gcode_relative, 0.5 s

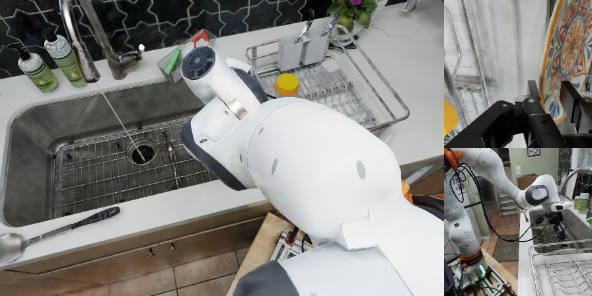R 334 -422 62, -9 -37 -92, 72 62 -32, 28. Camera 136 -2 748, 25 -40 -88, -86 -51 -2

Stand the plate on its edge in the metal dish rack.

G91 G1 X-1.9 Y-9.3 Z-21.5 A-0.2 B0.0 C0.0 S28.6
